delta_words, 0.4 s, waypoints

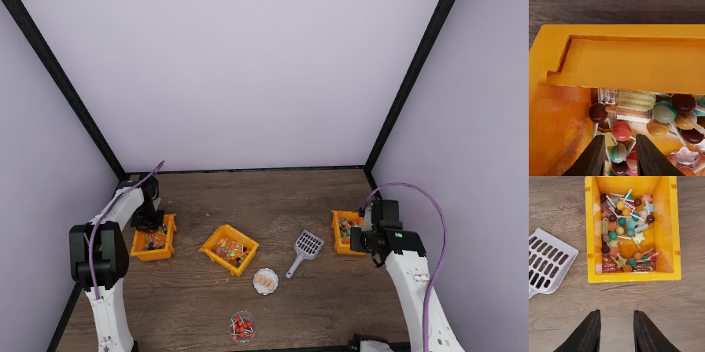R 302 695 360, 5 87 48, 99 0 -10, 21. L -410 834 464, -16 99 -2, 98 16 14, 20. Camera 873, 1 75 66, 100 -1 0

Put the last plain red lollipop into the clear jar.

R right 0 tipaway 0 open 1 L left 1 down 22 near 4 tipnear 3 close 1
